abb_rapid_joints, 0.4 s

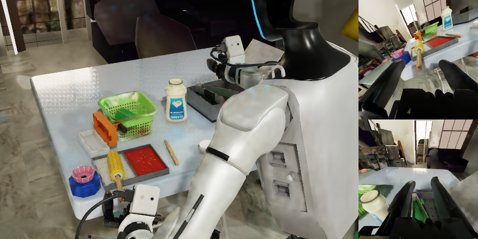R joints -38 -70 45 -2 72 -20 -48, 386 -291 150, 94 -35 -7, -35 -94 1, 41. L joints -14 48 -47 40 -20 -66 9, 257 172 23, 85 -53 -4, -50 -77 -39, 65. Camera -261 594 571, 58 -66 -48, -75 -66 0
T_ROB_R: MoveAbsJ [-37.6,-69.7,45.4,-1.9,71.8,-19.6,-47.8], vmax, fine, tool0;
T_ROB_R: g_MoveTo 40.6;
T_ROB_L: MoveAbsJ [-13.9,48.0,-47.0,40.2,-19.7,-66.2,9.3], vmax, fine, tool0;
T_ROB_L: g_MoveTo 65.3;

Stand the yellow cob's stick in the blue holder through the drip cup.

T_ROB_R: g_MoveTo 40.5;
T_ROB_L: MoveAbsJ [-10.9,51.8,-53.3,20.5,-83.2,-50.6,-32.7], vmax, fine, tool0;
T_ROB_L: g_MoveTo 65.8;
